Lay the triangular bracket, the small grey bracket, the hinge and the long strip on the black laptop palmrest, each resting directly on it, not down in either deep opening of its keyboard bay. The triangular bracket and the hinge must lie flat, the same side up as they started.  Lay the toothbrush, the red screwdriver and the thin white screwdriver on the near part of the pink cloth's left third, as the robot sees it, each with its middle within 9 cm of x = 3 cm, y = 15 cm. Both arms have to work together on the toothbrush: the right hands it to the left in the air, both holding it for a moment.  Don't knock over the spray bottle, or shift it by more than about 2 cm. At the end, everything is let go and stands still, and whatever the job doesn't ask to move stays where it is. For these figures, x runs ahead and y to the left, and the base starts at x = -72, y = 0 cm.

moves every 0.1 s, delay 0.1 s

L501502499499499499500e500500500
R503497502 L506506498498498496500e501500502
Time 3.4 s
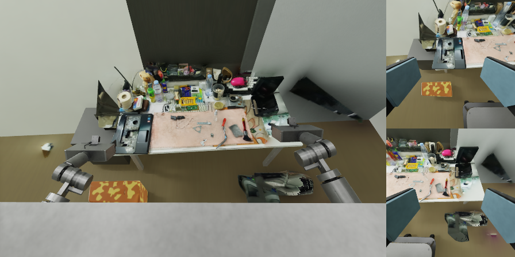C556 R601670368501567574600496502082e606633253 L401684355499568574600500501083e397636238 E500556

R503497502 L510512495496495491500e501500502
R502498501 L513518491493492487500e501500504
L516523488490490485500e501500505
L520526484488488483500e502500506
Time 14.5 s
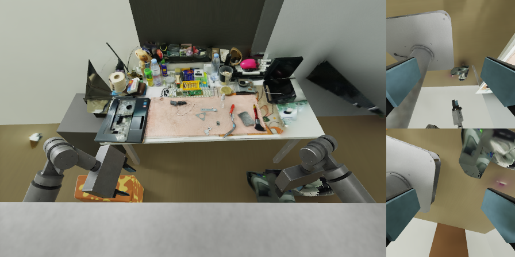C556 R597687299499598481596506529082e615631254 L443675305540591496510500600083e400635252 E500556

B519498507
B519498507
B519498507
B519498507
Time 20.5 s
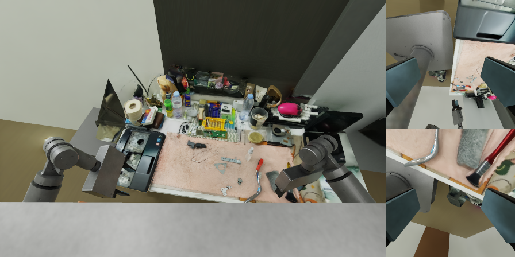C556 R597686300499598481596506528082e615629255 L443674307540591496511500599083e400634255 E500556

B519499507
B519499507
B519499507
B519500506
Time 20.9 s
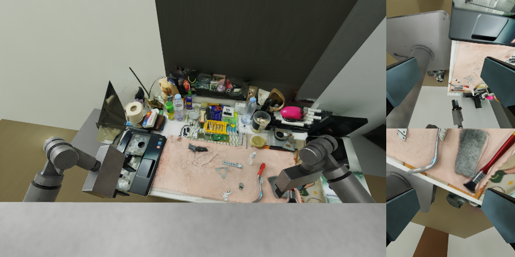C556 R597686301500598481595506530082e615630256 L442674304540591497508500600083e401634250 E500556

B519500506
B519500506
B519499507
B519499507
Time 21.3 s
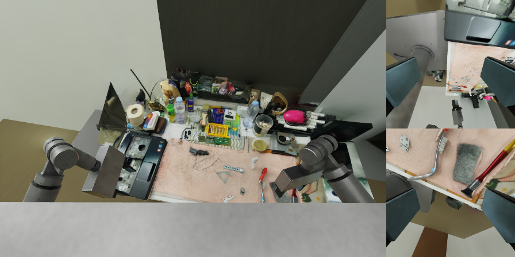C556 R597684301500598481595506529082e615628256 L442673305540591496509500600083e400633252 E500556

B519499507
B519499507
B519499506
B519499506
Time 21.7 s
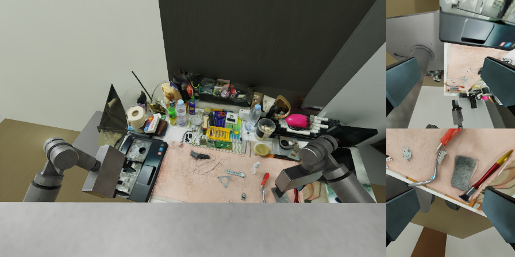C556 R595683302500598481595506530082e613627257 L440672305540591496508500600083e398632252 E500556

B519500506
B518500507
B518500507
B518499507
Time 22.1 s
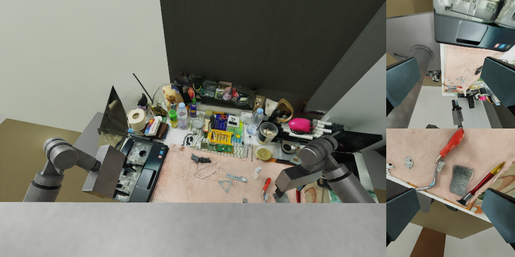C556 R594685299499598481596506529082e612629254 L440674305540591496510500600083e398634252 E500556

B519499507
B519499507
B519499506
B519500506
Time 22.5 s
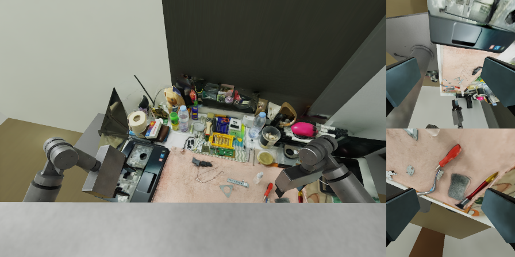C557 R594686297500598481595506530082e612629252 L439674300540591496509500600083e397634247 E500556

B519500506
B519500507
B519499507
B519499507
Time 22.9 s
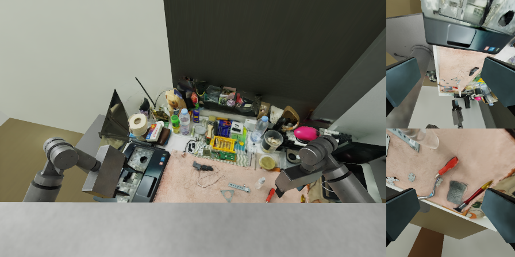C555 R593681305500598481595506530082e611625260 L438669308540591496509500600083e396629254 E500556

B514499505
B509500503
hold
hold
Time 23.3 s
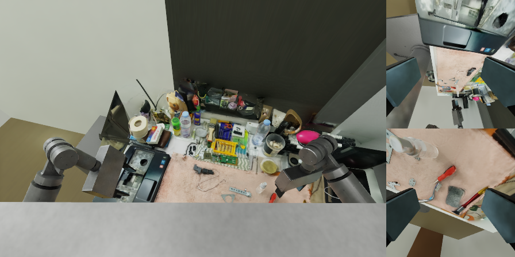C556 R595684301500598481595506530082e613627256 L441672304540591496509500600083e399632251 E500556

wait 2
R500502500501502499500e499501498
R501506500502505497500e497503494
R502512499504509495500e495504489
R503517498506514493500e492506483
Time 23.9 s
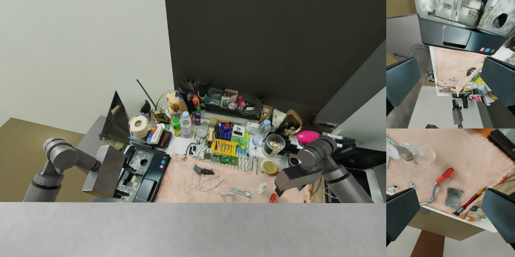C556 R596685302502599485597502524082e612628254 L441672304540591496509500600083e399632251 E500556

R504520497507517492500e489507479
R503521496509519491500e487507475
R503521496512520490500e486506471
R503519495514521490500e485505468
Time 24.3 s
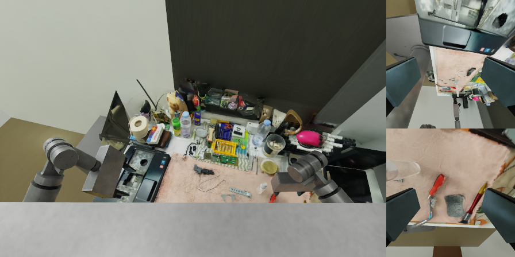C556 R598692301510599494599490500082e609630246 L441672304540591496509500600083e399632251 E500556

R502515493515520491500e484504466
R499512493516518493500e483502465
R496508494517516494500e483500465
R493503494517514495500e483498466
